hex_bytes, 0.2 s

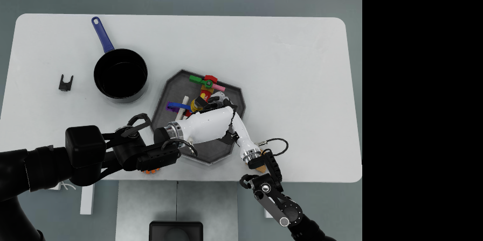R 73 899 233, -94 -6 33, 33 4 94, 14, tips -54 120 196, -56 172 188, -64 128 153, -84 130 144, -104 131 134. L 76 741 211, 10 87 48, 98 -1 -19, 17, tips 38 130 191, 45 178 196, 56 131 159, 76 135 150, 96 137 141. Camera 993, 0 97 24, 100 0 0

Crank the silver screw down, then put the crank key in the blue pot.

800800800800800800FFF8008008008008008008008008008008008008008008007A07A17CA800800800FFF800800800800800800800800800800800800800800800
